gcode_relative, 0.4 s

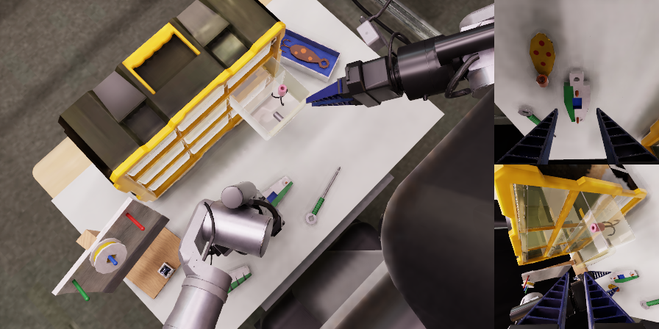R 283 -194 252, 59 60 -53, -34 -42 -84, 24. L 224 -23 44, 0 -30 -95, 100 0 0, 55. Camera 178 82 1016, 14 -14 -98, -71 -71 0

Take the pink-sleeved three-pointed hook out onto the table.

T1 G91 G1 X12.8 Y-0.5 Z-2.9 A-10.1 B10.5 C4.1 S24.2
T2 G91 G1 X0.0 Y0.0 Z0.0 A0.0 B0.0 C0.0 S55.0
